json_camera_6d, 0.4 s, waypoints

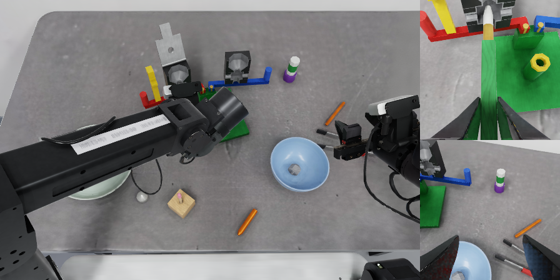R 270 -34 576, -21 -44 87, 96 -24 12, 60. L -48 -35 673, -15 -19 97, 98 -19 11, 14. Camera 713, 0 -46 -89
{"right": {"position": [0.270, -0.034, 0.576], "rotation": [-0.154, -0.865, -0.477, 0.964, -0.236, 0.118], "gripper": 0.060}, "left": {"position": [-0.048, -0.035, 0.673], "rotation": [-0.164, -0.962, -0.216, 0.975, -0.191, 0.111], "gripper": 0.014}}

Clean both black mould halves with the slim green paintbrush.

{"right": {"position": [0.269, -0.033, 0.576], "rotation": [-0.149, -0.867, -0.476, 0.965, -0.232, 0.121], "gripper": 0.060}, "left": {"position": [-0.048, -0.037, 0.677], "rotation": [-0.173, -0.960, -0.219, 0.974, -0.200, 0.108], "gripper": 0.000}}
